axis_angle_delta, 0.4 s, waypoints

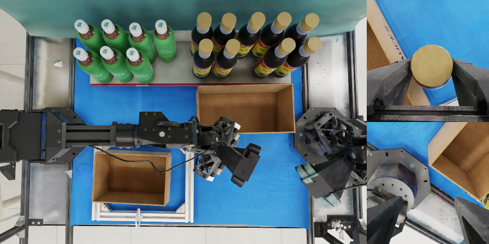R -18 -296 326, 0 3 -100, 77 63 2, 54. L -47 -105 234, -24 -51 -83, -89 46 -3, 35. Camera 3 2 870, 6 2 -100, 0 -100 -2

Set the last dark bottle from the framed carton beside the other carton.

right position: -0.2 0.1 -0.6; rotation: -0.92 -0.12 0.37 1.3; gripper: 5.4
left position: -0.2 -0.1 0.7; rotation: -0.46 0.73 0.51 2.8; gripper: 0.0
